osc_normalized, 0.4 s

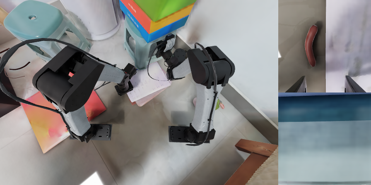R 535 -91 200, 85 52 9, 53 -85 -2, 0. L 258 105 28, -1 0 -100, 48 -88 -1, 43. Camera 65 15 683, 27 -1 -96, 3 -100 2

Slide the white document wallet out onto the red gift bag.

[0.022, 0.021, 0.008, 0.008, 0.000, 0.000, 1.00, -0.003, -0.001, -0.011, 0.000, 0.000, 0.000, 0.12]
